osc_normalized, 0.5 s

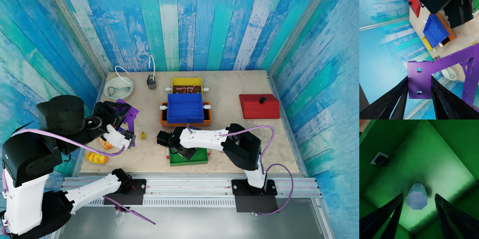R 177 7 29, 20 -18 -96, -65 -76 0, 55. L 162 203 430, 75 -44 -50, -25 51 -83, 40. Camera -108 22 852, 49 3 -87, 1 -100 -2

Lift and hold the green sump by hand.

[0.001, 0.000, 0.003, 0.000, 0.000, 0.000, -0.24, 0.000, 0.000, 0.000, 0.000, 0.000, 0.000, 1.00]
